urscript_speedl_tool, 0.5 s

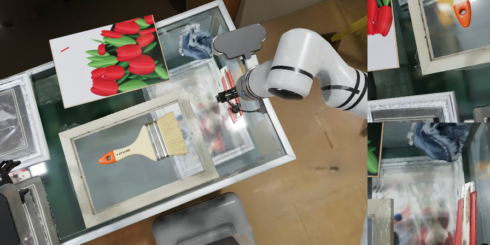R 121 681 207, -9 98 18, 94 2 34, 51. L -358 623 0, -7 91 42, 13 42 -90, 62. Camera 755, 0 98 20, 100 0 0

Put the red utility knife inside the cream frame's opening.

speedl(in_tool([0.003, 0.030, 0.003, -0.06, -0.03, 0.14]), a=5) # right
rq_move(39) # right
speedl(in_tool([0.000, 0.000, 0.000, 0.00, 0.00, 0.00]), a=5) # left
rq_move(2) # left
